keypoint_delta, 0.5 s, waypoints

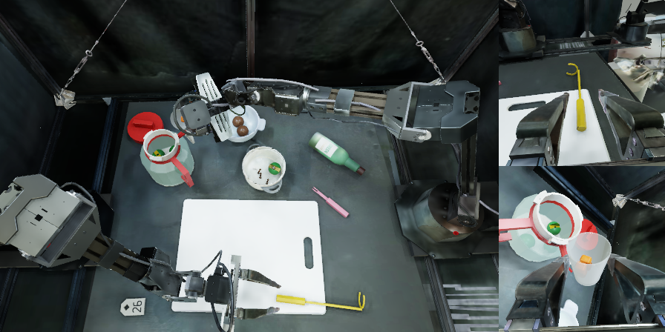R -160 625 437, -81 58 11, -34 -61 71, 44. L 47 722 43, 99 9 -11, -11 1 -99, 36. Camera 811, -1 90 44, 100 1 0

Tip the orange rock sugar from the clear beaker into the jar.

R461498497484469551515520485 L500499500499501496500500505
